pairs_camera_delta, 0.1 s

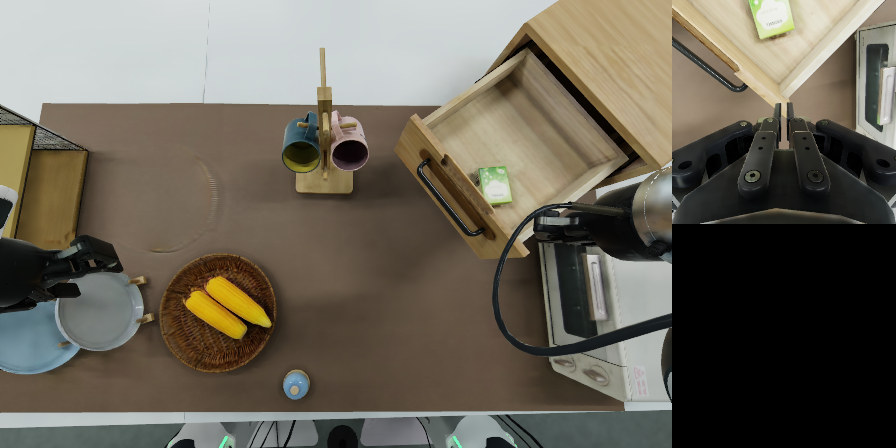R 304 16 400, 7 14 99, 98 17 -9, 8. L -370 83 428, -2 24 97, 84 -52 15, 64. Camera 758, 1 -16 -99

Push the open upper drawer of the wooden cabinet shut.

R: position x=-30 y=+9 z=+2 rotation rx=+3.9 ry=+3.1 rz=+3.0 grip=-8 | L: position x=+22 y=+15 z=+20 rotation rx=+2.0 ry=-0.8 rz=-5.4 grip=-1
